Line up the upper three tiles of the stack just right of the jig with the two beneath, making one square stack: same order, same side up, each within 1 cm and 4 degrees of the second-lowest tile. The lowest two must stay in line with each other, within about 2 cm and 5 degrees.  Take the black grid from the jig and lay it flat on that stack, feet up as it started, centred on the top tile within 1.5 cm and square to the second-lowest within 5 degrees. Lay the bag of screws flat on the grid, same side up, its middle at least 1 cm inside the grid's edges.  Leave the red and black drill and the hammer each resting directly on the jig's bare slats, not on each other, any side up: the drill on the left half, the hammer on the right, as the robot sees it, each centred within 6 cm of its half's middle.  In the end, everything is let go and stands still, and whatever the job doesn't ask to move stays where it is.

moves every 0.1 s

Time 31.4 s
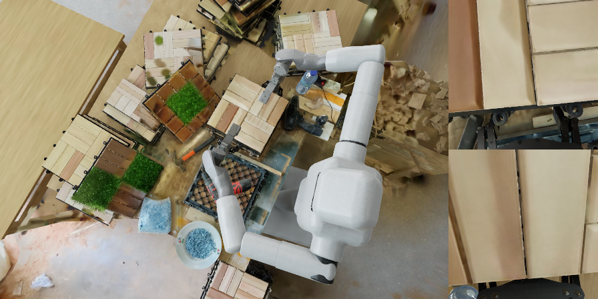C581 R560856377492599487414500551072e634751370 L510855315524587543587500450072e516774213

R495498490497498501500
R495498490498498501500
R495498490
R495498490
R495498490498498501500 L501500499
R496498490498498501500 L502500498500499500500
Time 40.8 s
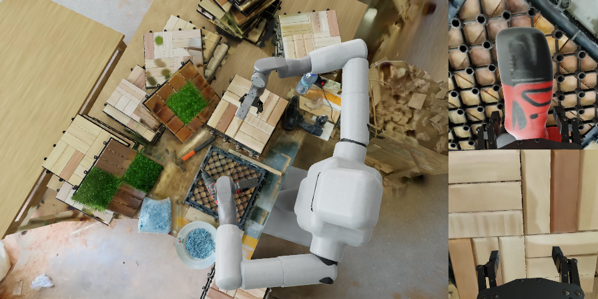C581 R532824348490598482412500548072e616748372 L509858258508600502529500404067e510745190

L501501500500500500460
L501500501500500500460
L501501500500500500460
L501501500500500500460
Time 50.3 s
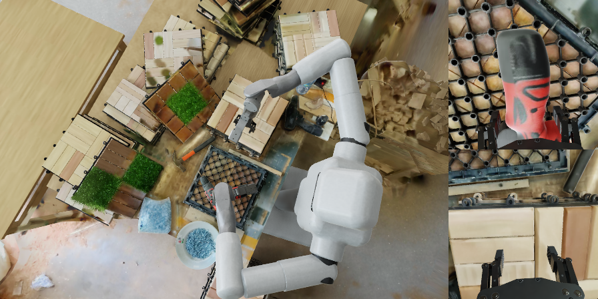C581 R525828326489598482412499547060e602747371 L508855252508600502526500403072e511743184

L501506499e499510498
L501506500
L500505499
L500502499500499499460
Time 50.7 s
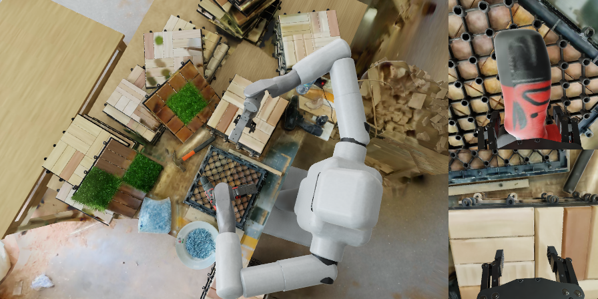C581 R525828326489598482412499547060e602747371 L508857252509600502526500403066e511746184

L501501499500499499460
L501501499500500500460
L501501499499500500460
L501500499499500500460
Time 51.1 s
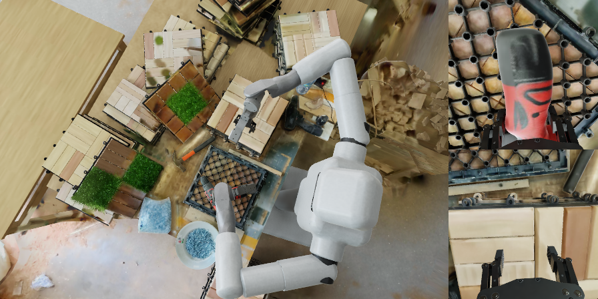C581 R525828326489598482412499547060e602747371 L508857252509600502526500404056e511746184

L501500499500500500460
hold
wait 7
L501499499
L501497499
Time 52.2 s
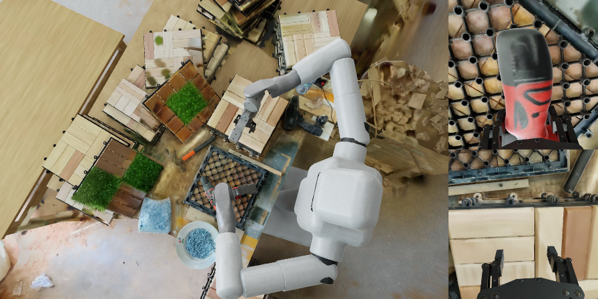C581 R525828326489598482412499547060e602747371 L508857252509600503526500404056e511746184

L500494500
L499492501
L496491503
L496491504
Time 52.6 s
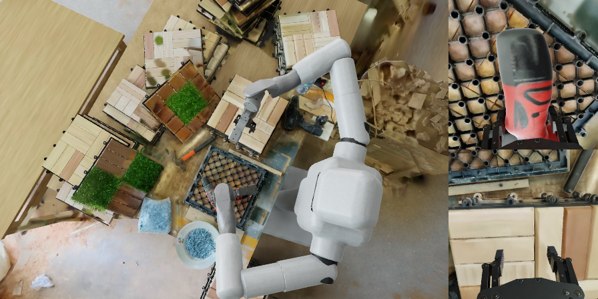C581 R525828326489598482412499547060e602747371 L509856251510600501526499403056e511745183

L496493504
L497495504
L497496504
L496496505
L496496505
L496496504
L496496504
L496496505
L496495505
L496494504
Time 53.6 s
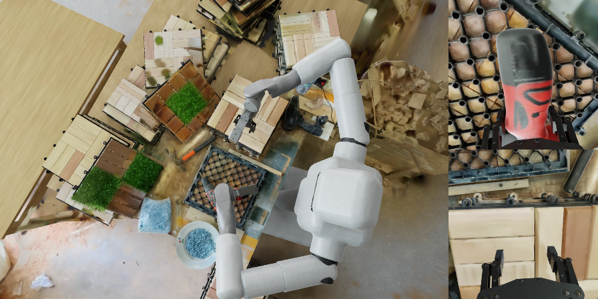C581 R525828326489598482412499547060e602747371 L509855250510600501526499403056e511744183

L496491505
L496488505
L496485505
L496484504
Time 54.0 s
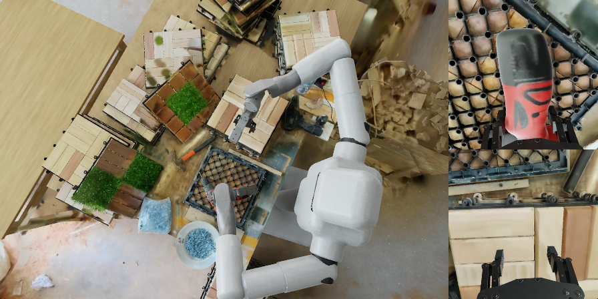C581 R525828326489598482412499547060e602747371 L509852250510600501526498404056e511743182

L496483503
L495483502
R499500500 L491485497
R499500499 L489488492
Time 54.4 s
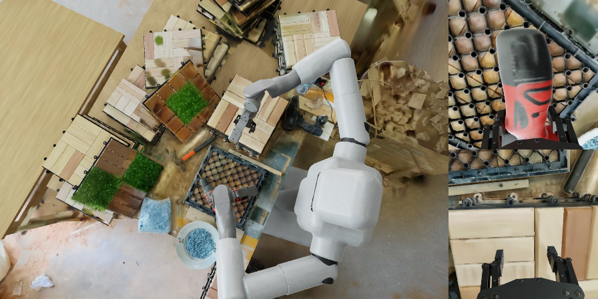C581 R524828326490598482411499546060e602747371 L508847249510600501526499403056e512740179

R498501492 L485491484
R496503486 L482494478
R493505475500498500500 L480495475
R491506468 L480495475
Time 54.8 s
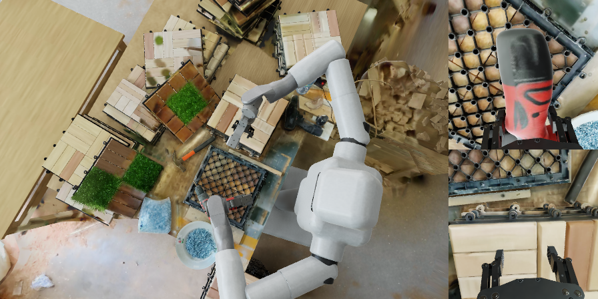C581 R522830319489598482411499546060e596747370 L502846239510599502526499403056e515739171

R494505476 L485496484
R495505476500498499500 L486496487
R492506471 L486496486
R490507465499498500500 L482496482
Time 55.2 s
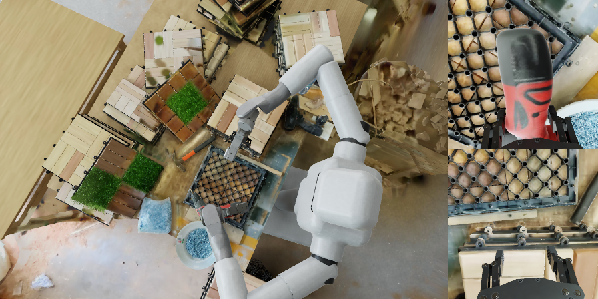C581 R520832309490598482411499545060e588749368 L499846232510599502526499403056e517739166

R494505479 L487496490
R495506479500498500500e482500491 L488496490
R491508473e475502487 L486496486
R491510468 L482496481
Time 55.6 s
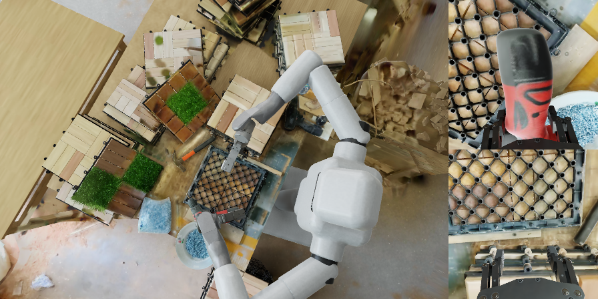C581 R516835296490598482410499543060e578752363 L494846225510599502526499403056e519739161

R494507481 L487496490
R495508480500499499500 L488496490e504505490
R491511474 L486496486e506506487
R491514467 L483496482
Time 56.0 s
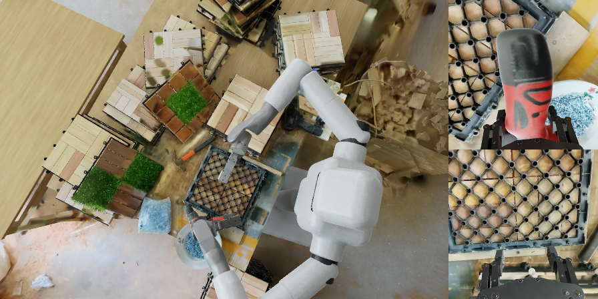C581 R513839286491598482409499542060e570756357 L491845218510599501526499403056e521740156

R495509480e484500487 L488496491
R495511481e485498487 L488496490
R489515479 L486496486
R492519470 L482496481
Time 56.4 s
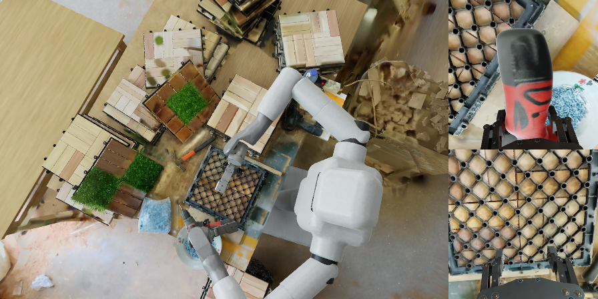C581 R510844277491598482409499542060e563758350 L487845212510599502526499403056e523741153

R496511482 L487495490
R497511485e489499488 L488495490
R494515484e487498485 L487496488
R494515484 L485496485
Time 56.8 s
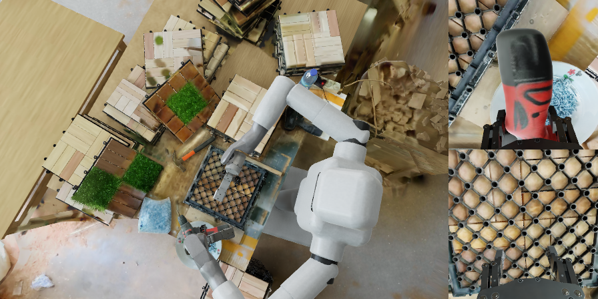C581 R509849270491598481409500542060e558761345 L484845207510599502526499403056e524741151

R495512488 L487496490
R497511490 L489496492
R497510492e492493491 L489496493e503505495
R498508494e492489491 L490496494e502505495
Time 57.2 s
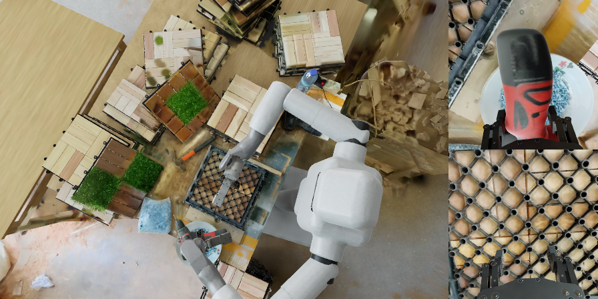C581 R508854264492598481409501542060e555762340 L481845202510599501526499403056e525742149

R495505499 L492496497
R497505498 L493496498
R498505497 L492496498
R499506498e495490494 L492496498
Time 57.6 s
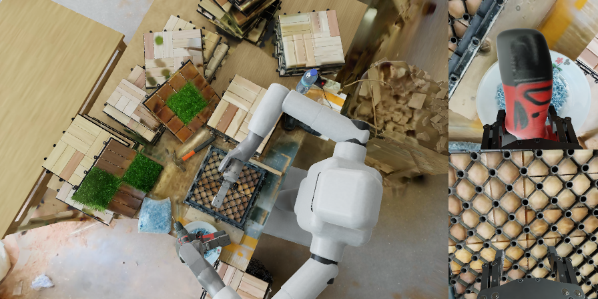C581 R507855263492598481409500542060e553761337 L480845200510599502526499403056e526743148

R499506498e494488493 L492496497
R496503502 L493496498
R498502501 L494496500
R498501501 L495496501
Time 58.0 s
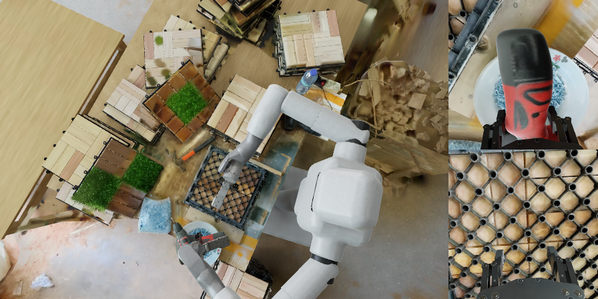C581 R507857262491598482409500542060e552758336 L480845199510599502526499403056e526743148

L495496501
L495496502
L495496502
L495496502
L495496502
L495496502
L496497502
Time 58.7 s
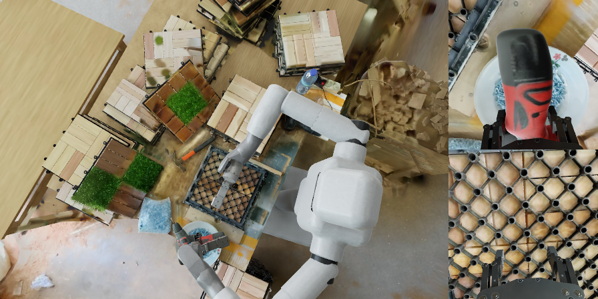C581 R506857263491598482409500542060e552758336 L479845199510600502526499404056e526743148

L497498501
L499499501
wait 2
R500501500
R499503499
R499505499
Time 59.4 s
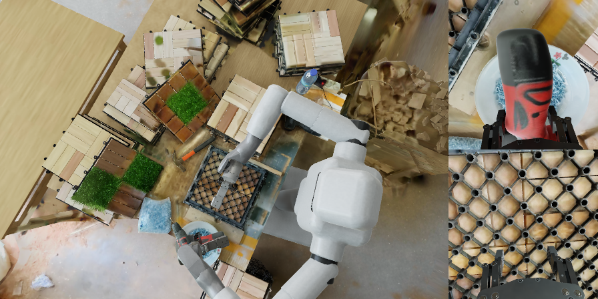C581 R506857263491598482409499542060e551758335 L479844199509600502526500404056e526743148

R499507499e496494494
R499507499e496492494
R498505501
R499506501
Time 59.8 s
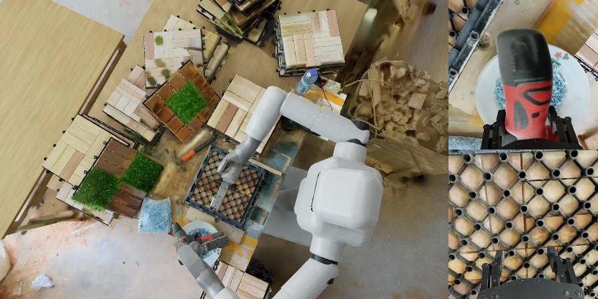C581 R505860262491598482409499542060e550757333 L478844199509600502526500404056e526743148

R500506500
R501506500
R501505499e498496496
R501505500e497495496
